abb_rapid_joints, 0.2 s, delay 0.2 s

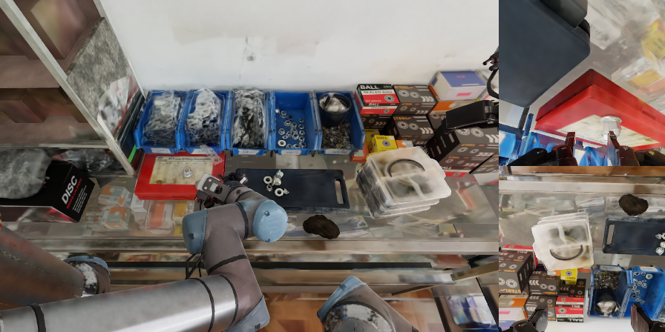R joints 45 -127 110 -95 -71 -41, 372 -366 433, 49 -1 -87, -1 100 -2, 87. L joints 22 -82 132 -122 -40 -115, 445 115 99, 63 48 -61, -62 78 -3, 38. Camera 79 3 765, 54 1 -84, 1 -100 -1
T_ROB_R: MoveAbsJ [45.4,-127.2,110.0,-94.7,-70.9,-41.1], vmax, fine, tool0;
T_ROB_R: g_MoveTo 87.4;
T_ROB_L: MoveAbsJ [22.4,-82.0,132.4,-122.4,-40.5,-114.8], vmax, fine, tool0;
T_ROB_L: g_MoveTo 38.2;

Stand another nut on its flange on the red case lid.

T_ROB_L: MoveAbsJ [19.8,-73.6,111.1,-110.4,-54.7,-126.4], vmax, fine, tool0;
T_ROB_L: g_MoveTo 38.3;
